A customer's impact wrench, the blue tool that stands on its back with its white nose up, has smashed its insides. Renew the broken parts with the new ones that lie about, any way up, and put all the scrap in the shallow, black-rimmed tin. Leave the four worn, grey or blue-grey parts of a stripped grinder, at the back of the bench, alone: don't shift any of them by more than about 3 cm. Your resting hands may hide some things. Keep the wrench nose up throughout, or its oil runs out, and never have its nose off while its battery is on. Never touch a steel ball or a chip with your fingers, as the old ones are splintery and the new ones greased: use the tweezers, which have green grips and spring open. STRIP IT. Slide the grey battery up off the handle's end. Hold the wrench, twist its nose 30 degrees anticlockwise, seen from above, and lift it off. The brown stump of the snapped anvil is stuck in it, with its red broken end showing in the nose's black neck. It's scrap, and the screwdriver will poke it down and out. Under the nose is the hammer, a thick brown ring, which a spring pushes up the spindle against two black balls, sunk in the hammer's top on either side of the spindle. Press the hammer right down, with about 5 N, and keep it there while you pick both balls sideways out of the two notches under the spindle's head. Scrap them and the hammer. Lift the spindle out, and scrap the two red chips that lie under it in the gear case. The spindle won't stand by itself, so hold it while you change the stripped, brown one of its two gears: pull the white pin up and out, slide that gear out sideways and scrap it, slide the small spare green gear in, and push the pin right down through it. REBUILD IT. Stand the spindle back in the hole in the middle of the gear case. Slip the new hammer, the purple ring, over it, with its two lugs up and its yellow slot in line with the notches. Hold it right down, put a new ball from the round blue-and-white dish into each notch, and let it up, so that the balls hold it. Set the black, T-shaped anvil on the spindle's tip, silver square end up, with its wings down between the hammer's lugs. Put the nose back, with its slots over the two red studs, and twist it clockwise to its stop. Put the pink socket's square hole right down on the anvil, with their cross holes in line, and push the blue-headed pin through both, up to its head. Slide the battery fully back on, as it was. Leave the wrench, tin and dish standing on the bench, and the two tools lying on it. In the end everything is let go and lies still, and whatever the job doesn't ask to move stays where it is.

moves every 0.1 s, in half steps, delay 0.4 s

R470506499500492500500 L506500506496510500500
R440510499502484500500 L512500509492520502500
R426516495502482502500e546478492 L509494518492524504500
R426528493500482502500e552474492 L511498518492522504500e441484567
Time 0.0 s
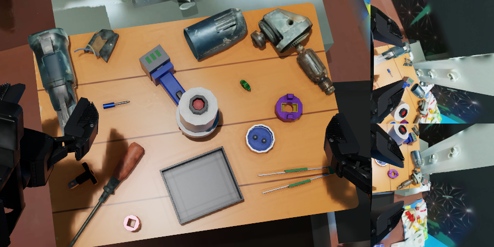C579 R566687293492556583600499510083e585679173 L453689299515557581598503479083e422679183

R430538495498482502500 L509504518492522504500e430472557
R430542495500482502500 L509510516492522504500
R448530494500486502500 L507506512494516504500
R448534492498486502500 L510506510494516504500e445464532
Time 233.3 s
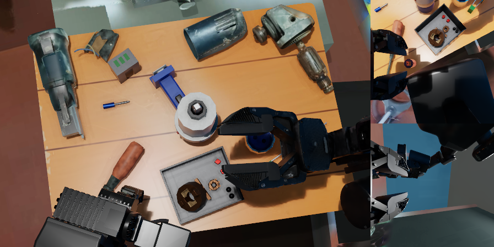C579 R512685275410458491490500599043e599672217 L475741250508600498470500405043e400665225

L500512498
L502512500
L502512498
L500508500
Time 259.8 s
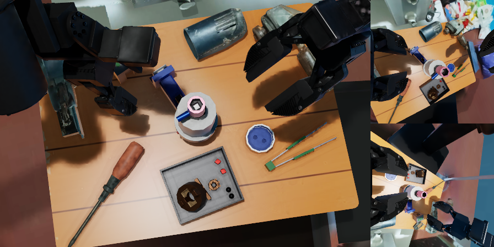C579 R527695297440571464447499585043e609638247 L480715305538592495487501401045e397630255

L478528541504536508500
L478530541506538508500
L485518527504522506500
L489516521502518504500
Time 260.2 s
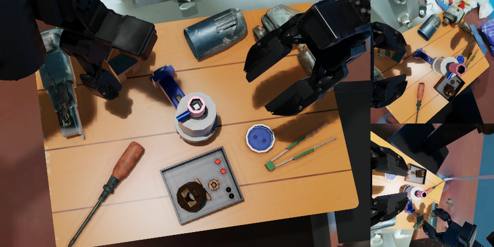C579 R527695297440571464447499585043e609638247 L475720313530595487460500408057e404630261

L491518522504522504500e533516513
L487520523504522506500
L495514512502512502500
L496512510502510502500
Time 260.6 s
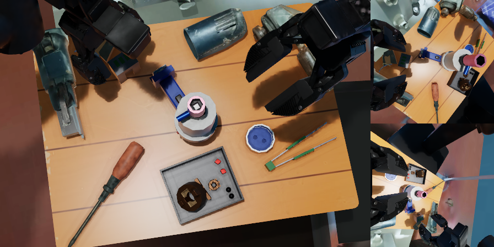C579 R527695297440571464447499585043e609638247 L471726320521596484438501421061e412632266

L496514508502512502500
L498514506502512502500
L496514506502510502500
L496514506500510502500
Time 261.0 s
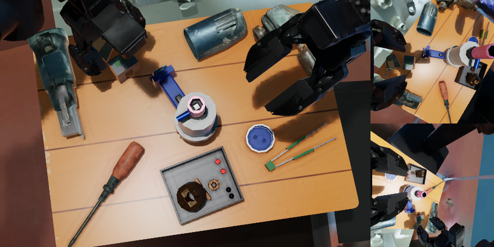C579 R527695297440571464447499585043e609638247 L470729323517597484429501430061e417634268

L498514506500510502500
L498512506502508502500
L498508504
L498504500
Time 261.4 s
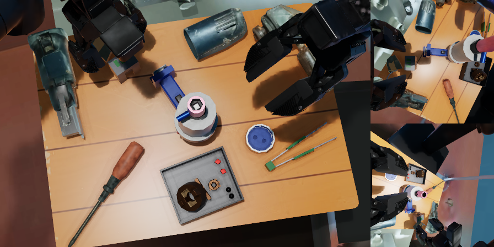C579 R527695297440571464447499585043e609638247 L469731324515598484424501435061e420635269

hold
hold
hold
hold
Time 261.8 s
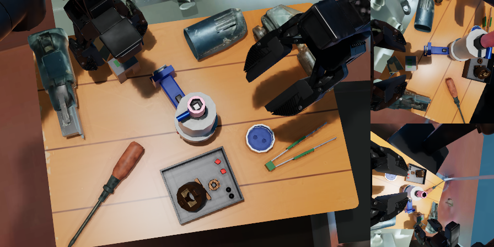C579 R527695297440571464447499585043e609638247 L469733325513598484420501439061e424636270

L502520496
L504534494500502502500
L504532490
L506526494
L504524496
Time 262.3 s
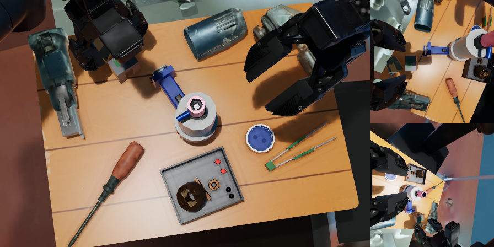C579 R527695297440571464447499585043e609638247 L469734325513598484421501439061e424636270

L504522494
L504518496
L502512498
L502510498
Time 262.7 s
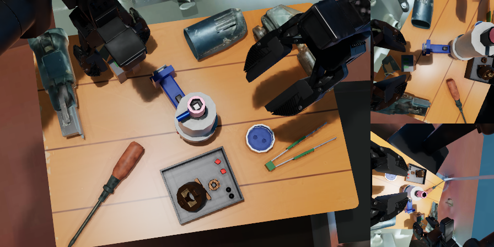C579 R527695297440571464447499585043e609638247 L469739324512598484420500440061e426638270

L502510498
L504512498
L504514498
L502510498
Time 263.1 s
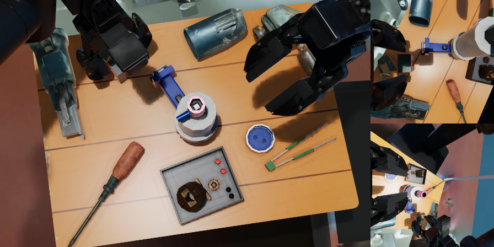C579 R527695297440571464447499585043e609638247 L470743324512598484420500440061e428640269

L500504498500502500472
L500500500500502500472
L502500500500500500477
L502500500500500500487
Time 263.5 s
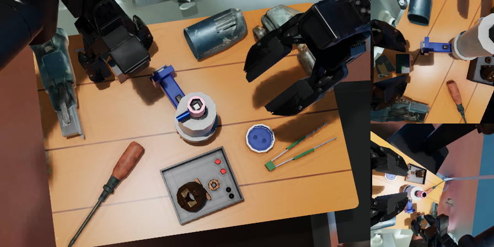C579 R527695297440571464447499585043e609638247 L470745323512598484420500440061e430641269

L502498500500500498487
L502498500500500498487
hold
hold
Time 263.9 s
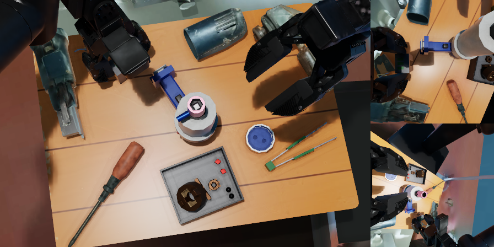C579 R527695297440571464447499585043e609638247 L470745323512598484420500441048e430642269

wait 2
L500488502
L500476500
L512448503
L524428507500502500490
L551428512502506500490
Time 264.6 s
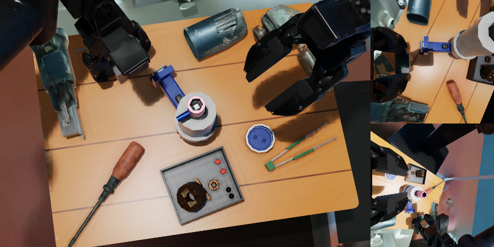C579 R527695297440571464447499585043e609638247 L470745323513598484420501441048e430642269

L569440513502506500490
L558466505
L534486503
L514498499
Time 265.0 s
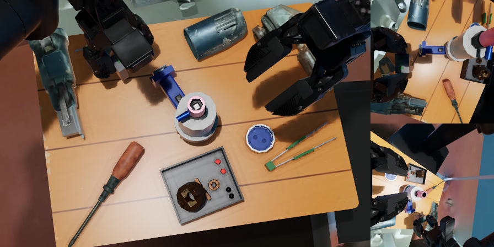C579 R527695297440571464447499585043e609638247 L473736323512598483419499441048e426637270

L514498497
L516498497
L514500497
L516500497500502500490
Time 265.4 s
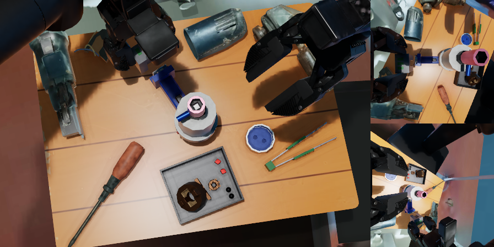C579 R527695297440571464447499585043e609638247 L482730324512598483418500442048e429635272

L510500500
L504500500
hold
hold
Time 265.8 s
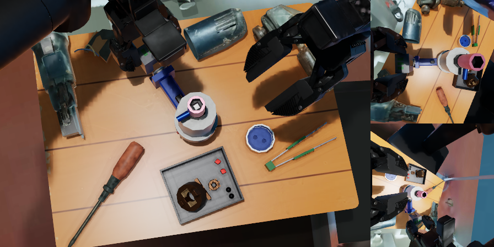C579 R527695297440571464447499585043e609638247 L485730324512598483418500443048e430635272

hold
L500504498
L502510498500502500490
L502510498
L500512498
L498512500
L500512498
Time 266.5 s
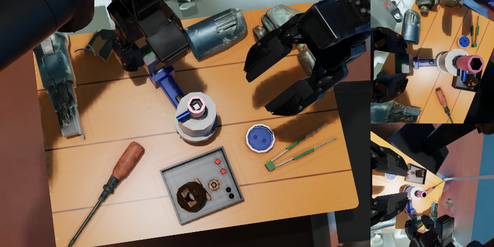C579 R527695297440571464447499585043e609638247 L486730323512598483418500443048e431635272

L500512500
L500512500
L500510500
L500512498
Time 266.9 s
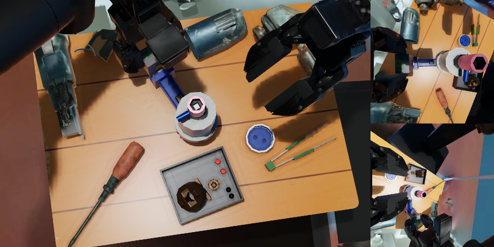C579 R527695297440571464447499585043e609638247 L486732323512598483418500443048e432636272

L500514500
L498516500
L500508500
L500508500
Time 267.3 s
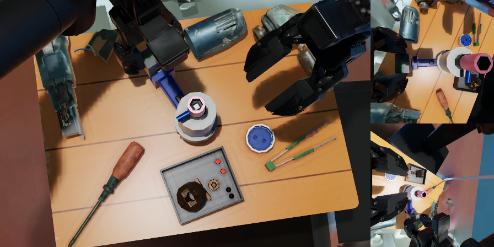C579 R527695297440571464447499585043e609638247 L486734323512598483418500443048e433637272

L500512500
L500516500
L498510500
L500508500
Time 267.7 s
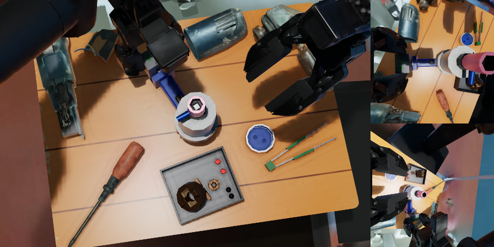C579 R527695297440571464447499585043e609638247 L486736323512598483418500443048e435638272

L500510500
L498514500
L498510500
L500510500
